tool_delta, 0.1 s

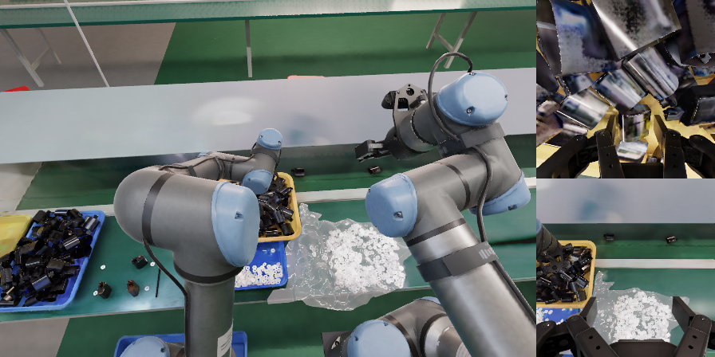R 265 495 478, -5 87 49, 100 1 9, 87. L -60 867 652, -21 97 9, -85 -13 -51, 48. Camera 908, 0 77 64, 100 1 0

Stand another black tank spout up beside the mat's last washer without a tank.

R500500500500500500501 L500500500500500500496
